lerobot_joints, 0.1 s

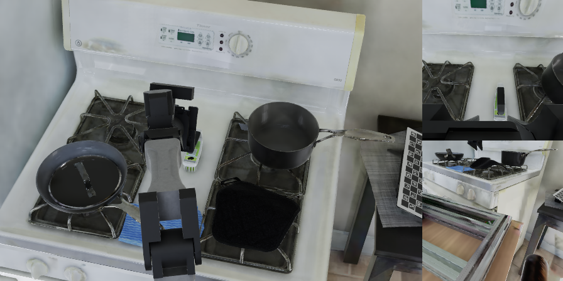R joints 20 126 107 -17 16 10, 574 166 124, 83 1 -56, 3 -100 2, 50. Camera -349 -123 1141, 67 15 -73, 22 -98 0
{"j1.pos": 19.8, "j2.pos": 125.8, "j3.pos": 107.3, "j4.pos": -17.0, "j5.pos": 15.6, "j6.pos": 9.7, "grip.pos": 68}

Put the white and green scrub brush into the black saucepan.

{"j1.pos": 18.5, "j2.pos": 128.6, "j3.pos": 110.6, "j4.pos": -18.8, "j5.pos": 15.9, "j6.pos": 11.3, "grip.pos": 67}
